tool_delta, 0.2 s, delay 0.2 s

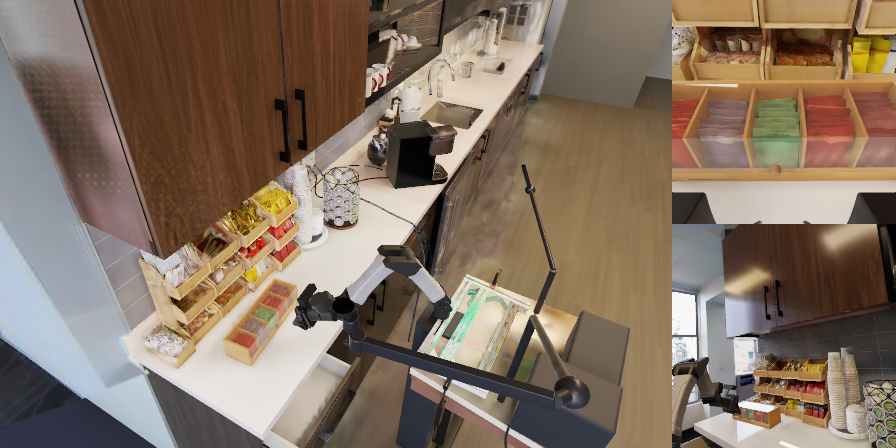R -145 1266 1085, -83 40 39, 43 2 90, 30. Camera 1369, 0 60 80, 100 0 0

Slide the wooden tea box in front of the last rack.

R478495504499495496499
